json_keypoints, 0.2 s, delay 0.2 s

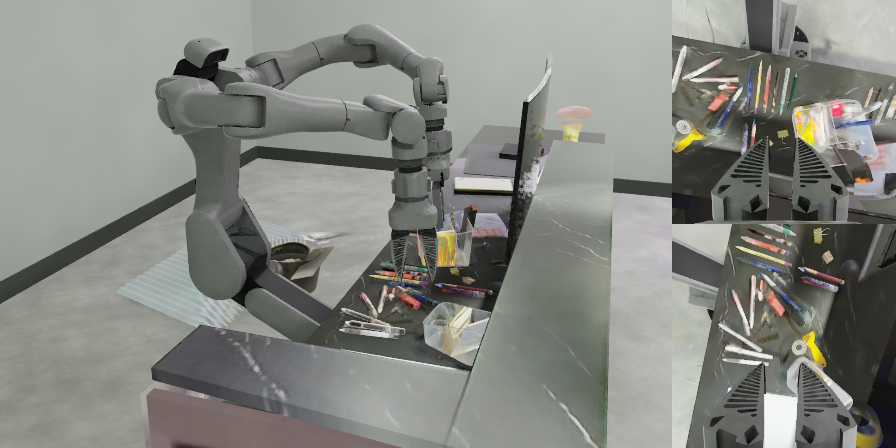R 314 -209 138, 9 0 -100, 97 23 8, 59. L 301 132 148, 12 0 -99, -13 99 -2, 45. Base. Camera 618 -1674 797, -30 89 -34, 95 32 0
{"right": {"points": [303.9, -209.1, 257.3, 275.9, -217.5, 134.5, 352.3, -199.7, 141.1]}, "left": {"points": [286.2, 132.5, 267.3, 296.5, 163.9, 147.5, 305.2, 100.0, 148.9]}, "base": [0.0, 0.0, 0.000]}

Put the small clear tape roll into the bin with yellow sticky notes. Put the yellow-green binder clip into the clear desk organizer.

{"right": {"points": [304.1, -209.1, 257.6, 276.0, -217.6, 134.7, 352.7, -199.7, 141.3]}, "left": {"points": [286.0, 132.6, 267.3, 296.4, 164.4, 147.5, 305.3, 99.9, 148.9]}, "base": [20.3, 0.0, 0.000]}
